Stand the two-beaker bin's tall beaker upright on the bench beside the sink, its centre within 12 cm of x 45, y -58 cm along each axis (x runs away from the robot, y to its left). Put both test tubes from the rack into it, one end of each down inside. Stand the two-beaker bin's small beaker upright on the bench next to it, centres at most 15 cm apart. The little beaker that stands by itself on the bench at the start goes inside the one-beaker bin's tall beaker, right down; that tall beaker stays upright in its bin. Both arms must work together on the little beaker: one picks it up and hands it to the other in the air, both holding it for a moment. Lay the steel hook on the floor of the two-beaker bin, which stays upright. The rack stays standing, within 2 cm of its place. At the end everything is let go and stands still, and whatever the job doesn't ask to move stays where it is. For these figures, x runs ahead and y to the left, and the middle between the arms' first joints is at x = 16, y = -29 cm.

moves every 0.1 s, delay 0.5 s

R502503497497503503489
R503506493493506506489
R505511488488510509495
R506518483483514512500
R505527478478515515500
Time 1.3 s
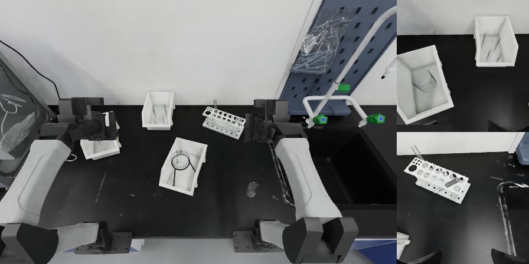C551 R553652365500571571600501499073 L407648366501567574600500498074

R503533475475515517500
R503532473474516518500
R501530472474516518500
R500528472475516519500
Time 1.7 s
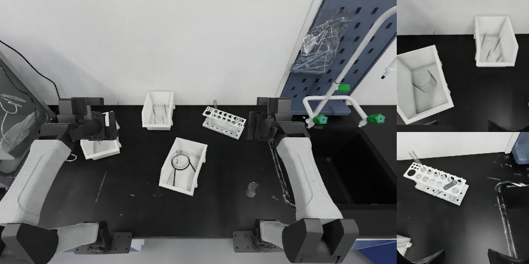C551 R555649365503571570599505491061 L407648366501567574600500498074

R500527471475516519500
R499526471475516519500
R498524472476516519500
R498523472476516519500
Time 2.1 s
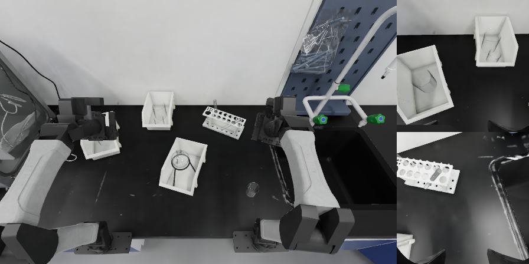C551 R558655361502583556595515473061 L407648366501567574600500498074

R498522473476517519500
R498521473476517520500
R497520474477517520500
R497519474477517520500
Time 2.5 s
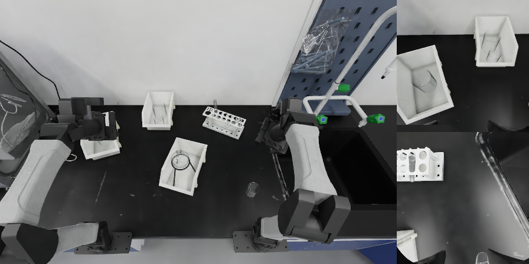C551 R561661355497591541586523455061 L407648366501567574600500498074

R496518474477517520500
R496518474477516520500
R496518473477517520500
R495518473476517520500
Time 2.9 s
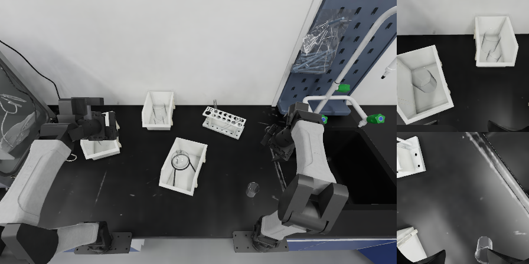C551 R564666350489596526574525437061 L407648366501567574600500498074

R494519472476517521500
R492521471475517521500
R491521470475517522500
R488522470475517522500
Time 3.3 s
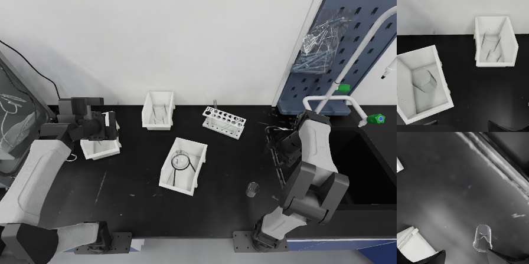C551 R566670345478597513558524422061 L407648366501567574600500498074

R486523472476517521500
R481525475479514519500
R479524480483511516500
R479522485487509512500
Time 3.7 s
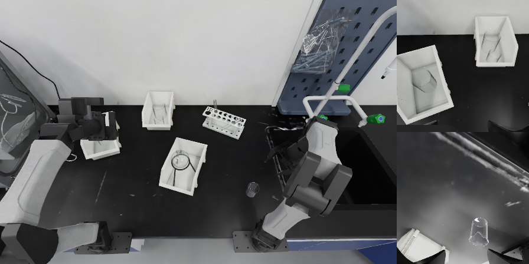C551 R569675340466594503542517411061 L407648366501567574600500498074

R484518491491507509500
R487517495494506507500
R488516496495504506500
R488516496495503505500
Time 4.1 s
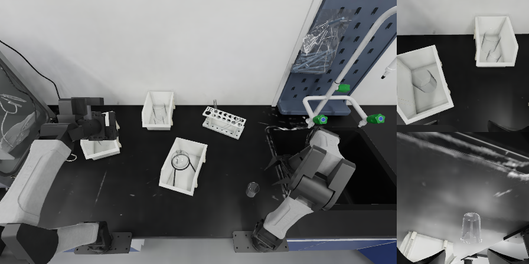C551 R566682334452588492528506404061 L407648366501567574600500498074

R488515496495503505500
R488515496495503505500
R487515495495502505500
R487514495495502505500
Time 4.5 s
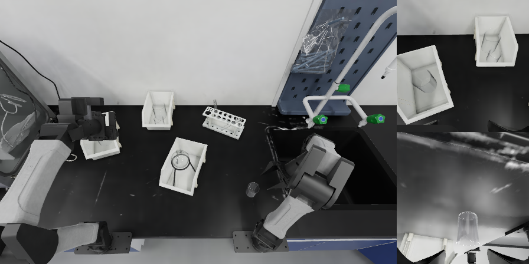C551 R564686332449586491524503403061 L407648366501567574600500498074

R488511495496502505500
R490509496496502505500
R491507496495502505500
R491506496495502505500
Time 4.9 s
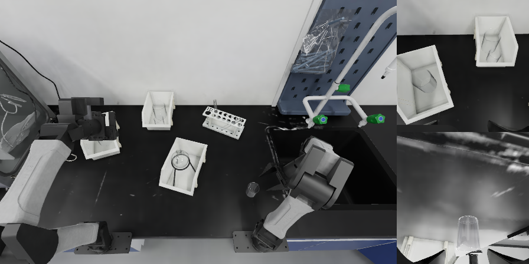C551 R563689332449586491522503403061 L407648366501567574600500498074

R490506495495502506500
R490506495495501506500
R491506495495501505500
R491506494495501505500
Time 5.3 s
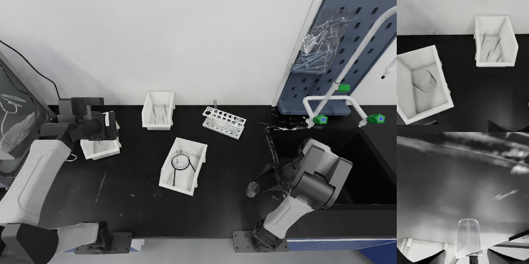C551 R562690332449586492522504403061 L407648366501567574600500498074

R491505494495501505500
R491505494495501505500
R491505494495501505500
R491505494495501505500
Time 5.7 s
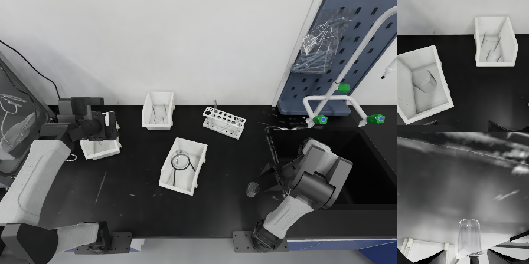C551 R562690332449585491522504403061 L407648366501567574600500498074

R491505494495501505500
R492505495495501505500
R494503497497501503500
R497501499
R498500499
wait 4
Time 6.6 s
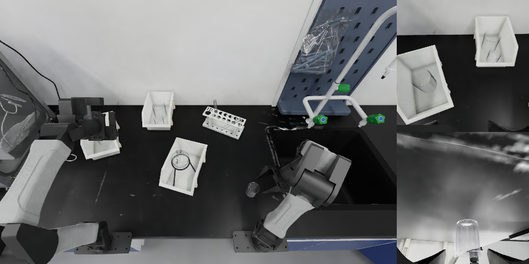C551 R560692331446583489521501402061 L407648366501567574600500498074

R493507497
R489513495
R490511496
R493511500
R495511504503501498500
R494512503503501498500
R495510503503501499500
R497508504503501499500
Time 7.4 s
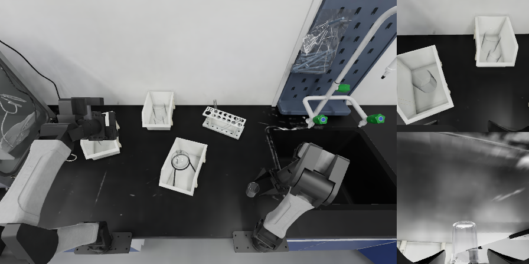C551 R556695328444581486522498402061 L407648366501567574600500498074

R498507504503501499500
R497507504
R496508502
R496508502
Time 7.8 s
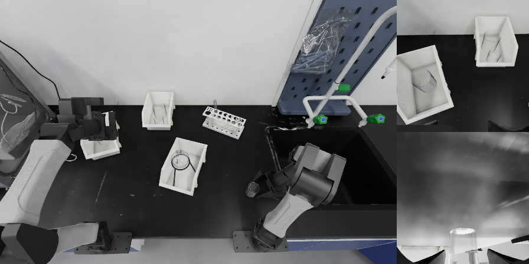C551 R554698327444582486521498402061 L407648366501567574600500498074

R498506502
R500503503
R501501503
R501501502
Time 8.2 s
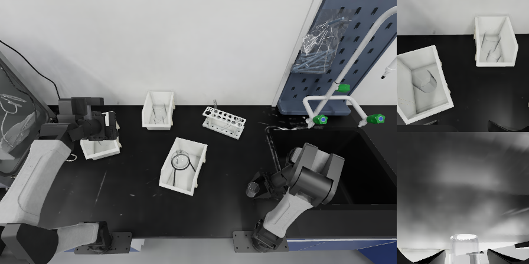C551 R552700328444582488521500402061 L407648366501567574600500498074

hold
hold
hold
R501500501500500499460 L513501493499500499460
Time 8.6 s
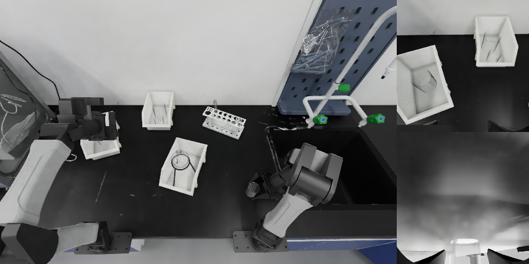C551 R552702328444582489520500402061 L407648366501567574600500498074

R501500501500500499460 L526503485498500498460
R501500501500500499460 L535504479497499497462
R504492501500499500461 L536508473495497497483
R507485502500499499461 L533515469492495498500
R510478502500499499461 L530522467489494498500
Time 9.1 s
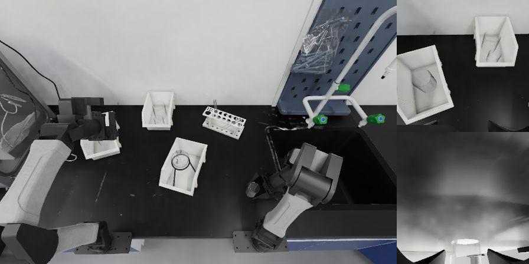C551 R552702328445582489520501402047 L407648366502567574600500498060

R508472501 L529526465487493499500
R504468497501499499490 L527527465487493499500
R502466494 L526526465487493500500
R490467491502499497490 L525524466488492500500
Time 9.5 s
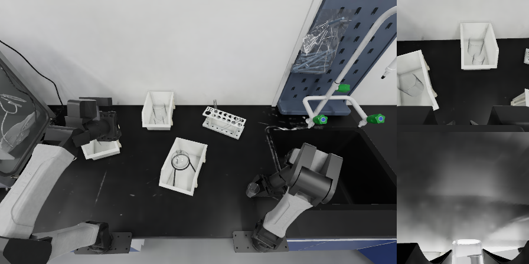C551 R552701328445582489520500402040 L421643363508563578600496493023

R480470489504499496490 L525523466489492501500
R469476487504500495490 L525521468489492501500
R461482483502500496490 L525520470489492502500
R460488485502502497490 L525519473490492502500
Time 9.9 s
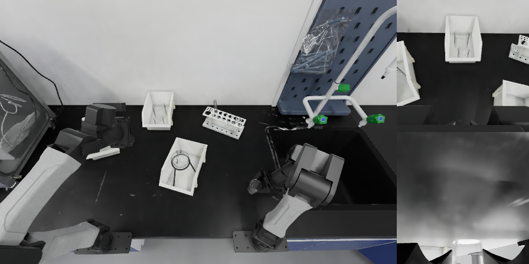C551 R553695330445583490520502402040 L435645355511566574599492492021

R462491489503504497490 L527516474491492502500
R463494493505505497490 L527513474492493502500
R463495495506505497490 L527512475493493502500
R463497497506506497490 L527513476493493502500
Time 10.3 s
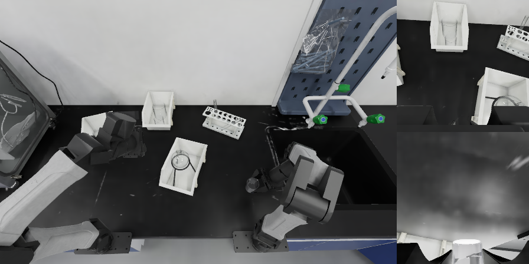C551 R545689327451587494524507403040 L447648346513570570599488494021

R463497498506506497490 L526513476493493503500
R465497500506507497490 L527513477493493503500
R467498501505508496490 L527513477494493503500
R481500504504509496490 L527513477494494503500
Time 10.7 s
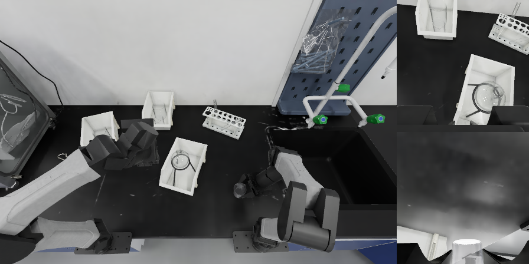C551 R532687321455589495526508404040 L460650338514573566599485495021

R494501508503509497490 L527513478494494503500
R504502510502508497490 L528514479494494503500
R506502508502505497490 L528514479495495503500
R506502505502504497490 L528516479495495504500
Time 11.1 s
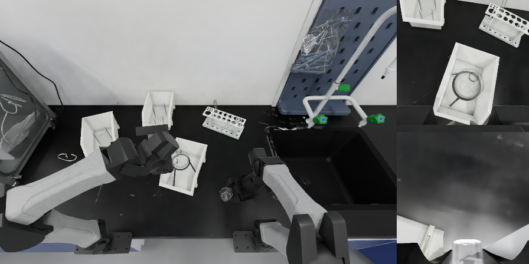C551 R519686318457590499528513405040 L473651331515576563598482498021

R506502504502503497490 L528516479495495504500
R506501504502503497490 L529517481495495504500
R505501504502502497490 L528519481496496504500
R505501503503502497490 L527522482496496505500
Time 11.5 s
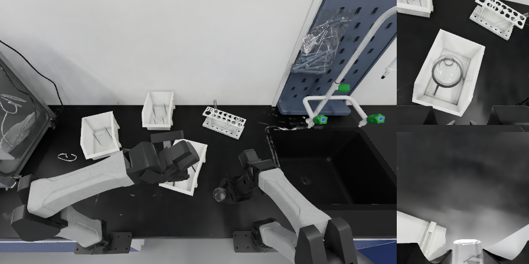C551 R516686318458591502524513404040 L485652324517578560598479500021

R505501503503502498490 L526525484496496505500
R505501503503501498490 L515522489497497505500
R505501503503501498490 L510525493497497505500
R505501503503501498490 L508525495497498505500
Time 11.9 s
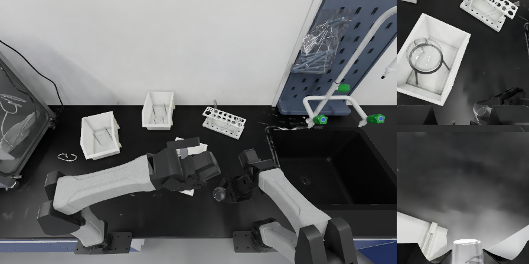C551 R516686319458591502523513404040 L499654318518580557597476503021

R505501503502501498490 L511527495498498505500
R505501503502501498490 L511526495498499504500
R505501503502501498490 L509523496498499503500
R505501503502501498490 L508520498
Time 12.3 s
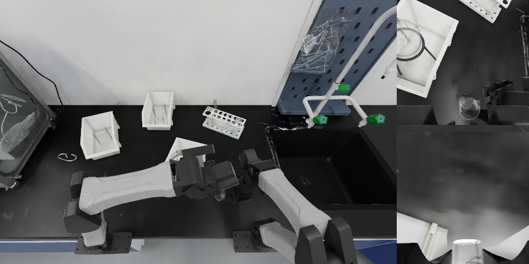C551 R516687319458591502523513403040 L507658315518581555597475505021

R505501502502501498490 L507521499
R505501502502501498490 L505524500
R503500501 L503527500498500503500
R503500501 L501530500498500505500
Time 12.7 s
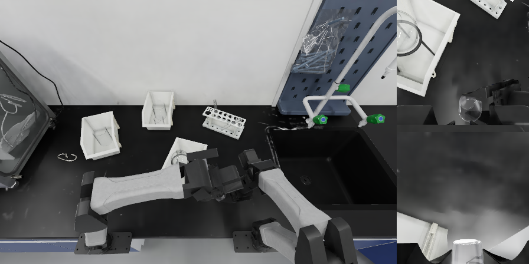C551 R516687319458591502523513403040 L509663315515583554597478506021

R503500501 L500529500498500505500
R502500501 L500525500498500505500
R502500500 L499523499498500505500
R502500500 L498523498498500505500
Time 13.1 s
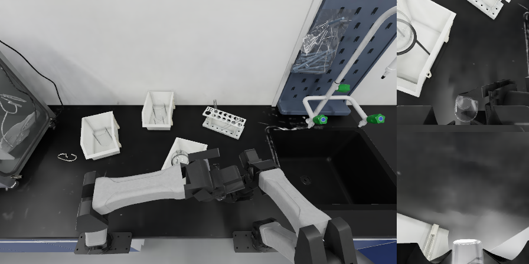C551 R516687319459591503522513403040 L511663315517582555597475506021

R502500500 L497523498498500506500
R502500500 L496523498498500506500
R502500500 L496522498498500506500
L496522498498500506500
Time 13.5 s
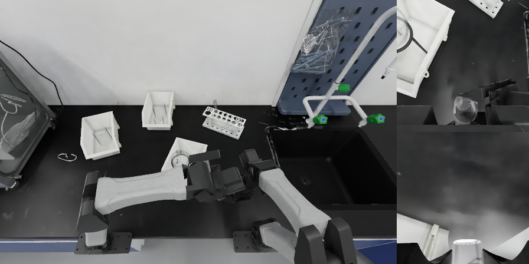C551 R516687319459591503522513403040 L512665315518582555597475506021

L496522498498500506500
L496522498498500506500
L496522498498500506500
L497520498498500505500
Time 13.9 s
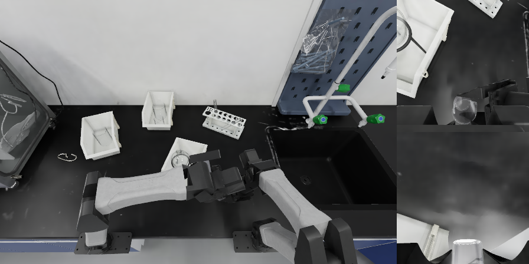C551 R517687319459591504522514403040 L512665315518582555596474506021

L498513499498500503500
L500504499
hold
hold
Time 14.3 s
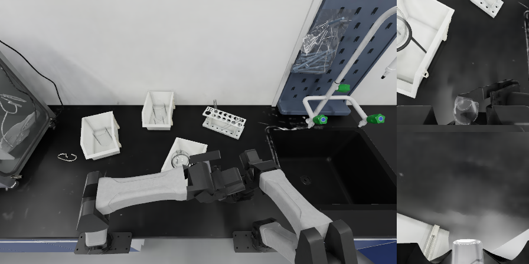C551 R517687319460591504522514403040 L512668315516582555597477506021

hold
hold
hold
hold
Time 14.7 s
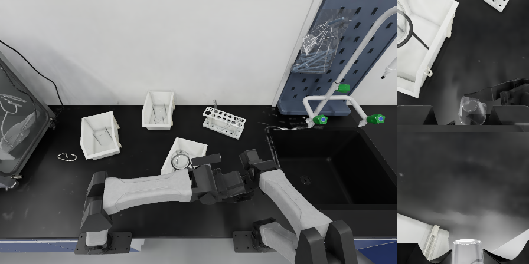C551 R517687319460591504522514403040 L511671315513583554598480507021

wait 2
L500506503
L500513506
L499513506
L498513506
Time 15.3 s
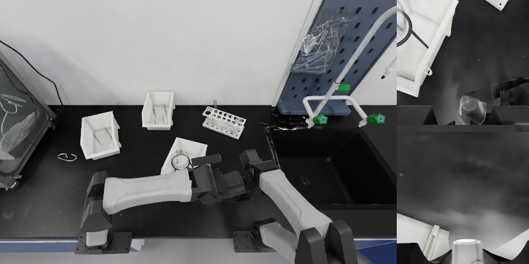C551 R517687319460591504522514403040 L511671315514584553598480507021

L501510506
L501512505
L500510504
L500510504
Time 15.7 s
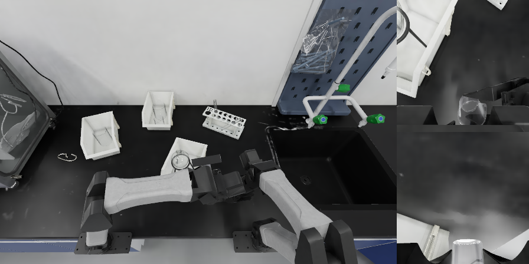C551 R517687319460591504522514403040 L511674315513584553598480507021

L500510504
L500511504
L500511504
L499510503
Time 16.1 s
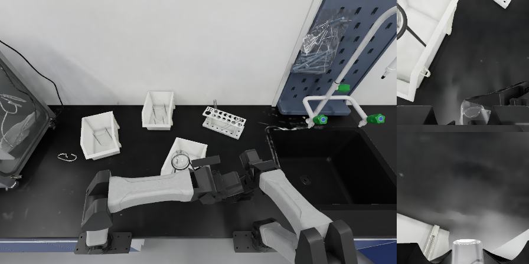C551 R517687319460591504522514403040 L512677317514584553597479508021

L498508502
L497507501500501503500
L497506501500501503500
L497506501500501503500
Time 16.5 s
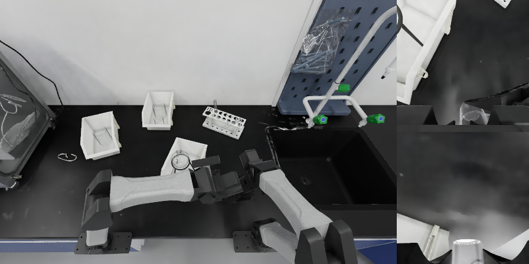C551 R517687319460591504522514403040 L512679318515583553597477508021

L497505501500501503500
L497504501
L497503501
L497502501
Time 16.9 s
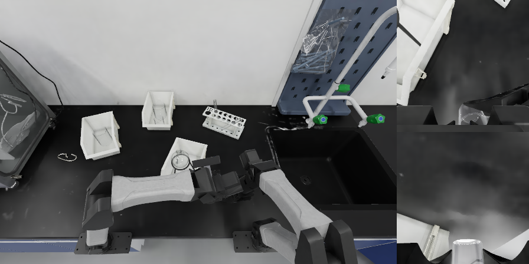C551 R517687319460591504522514403040 L513680318515583553597477508021

L497501501
L497502501
L497501501
L498501500
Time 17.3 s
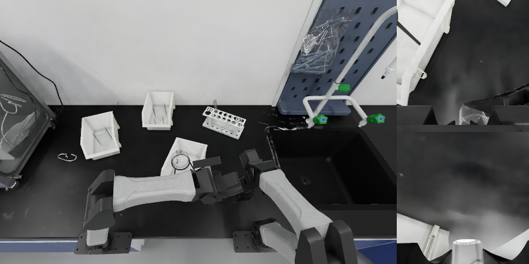C551 R517687319460591504522514403040 L513681318514583553597478508021

L498501500
L498501500
L498501500
L498501500
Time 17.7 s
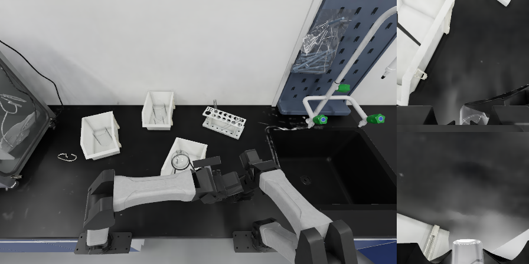C551 R517687319460591504522514403040 L513681318514583553597479507021

L498501500
L498501500
L498501500
L498501500
L498501500
L498501500
L498501500
L498501500
L498501500500500501478
L498501500500500501478
L498501500500500501491
L499500500500499500493
L499500500500499500493
L499500500500499500493
hold
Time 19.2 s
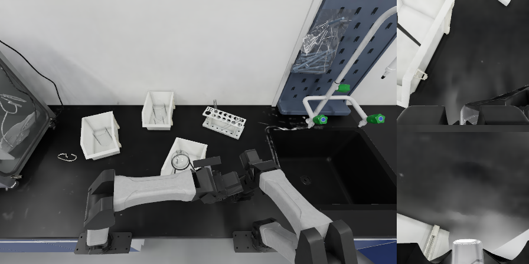C551 R517687319460592504522514403040 L512681318514584553598480506007

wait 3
R500500500500500500523
R500500500500500500523
R500500500500500500522
L499500500501500500495
L499500500501500500495
L499500500501500500495
hold
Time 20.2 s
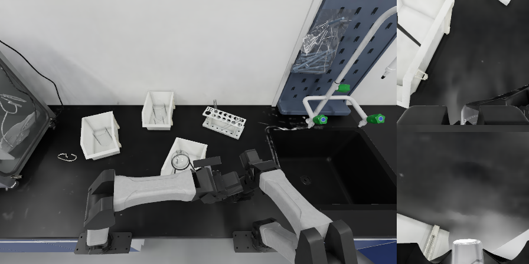C551 R517687319460592504522514403058 L512681318514584553598480507005

hold
R505488500
R511476499
R515465498 L484485498500500501495
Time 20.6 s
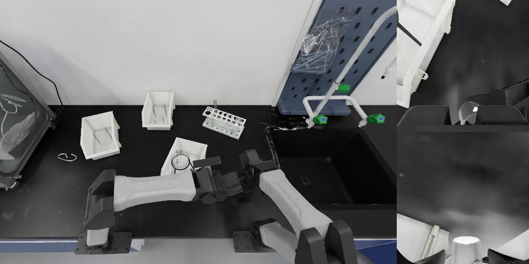C551 R517687319460592504522514403062 L512681318513584553598480507005

R516457496501497499500 L468471494
R517462493501495498500 L458461493499499501495
R518469489500493496500 L456452493499499500495
R519475488499493495500 L460454495
R521479489501491493500 L457464498498499501495
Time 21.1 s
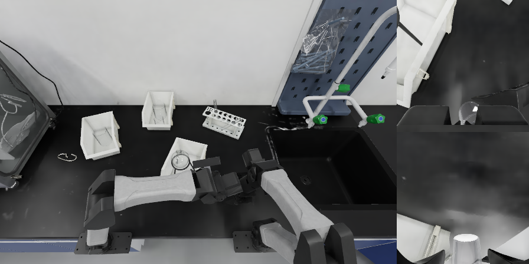C551 R520683321460592506519515403062 L511682318513584553598481507005

R525482492503490490500 L453472499497500504495
R527485493503490488500 L453475500497500504495
R529487495504489487500 L453477502497501504495
R531489496505488486500 L453478503497502504495
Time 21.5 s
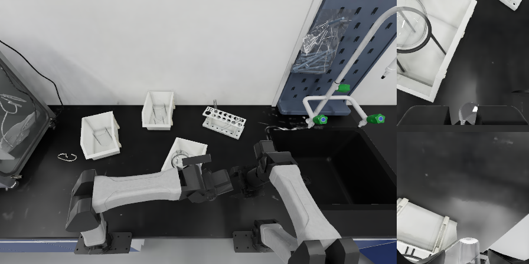C551 R525672321462592509521518404062 L500671317512584553598481508005

R531490496505488485500 L454480505497502503495
R531491496505487485500 L454482507497503503495
R532491497505487484500 L455484508497503504495
R532492498505488484500 L457484509497504504495
